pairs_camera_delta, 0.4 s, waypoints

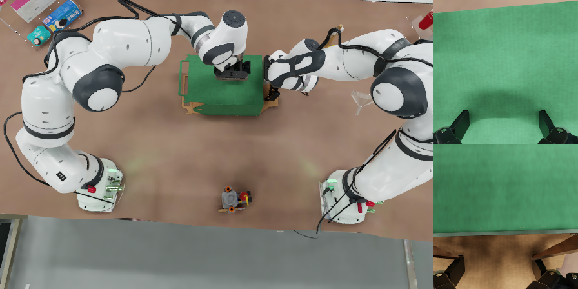R 235 -256 1213, -28 25 93, 2 -96 27, 90. L 67 -296 1107, 4 24 97, -100 -3 5, 91. Camera 1114, 1 -26 -96

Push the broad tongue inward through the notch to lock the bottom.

R: position x=+27 y=-1 z=-20 rotation rx=-0.1 ry=-1.3 rz=-0.6 grip=-23 | L: position x=-17 y=+9 z=+22 rotation rx=-1.5 ry=-2.5 rz=-0.2
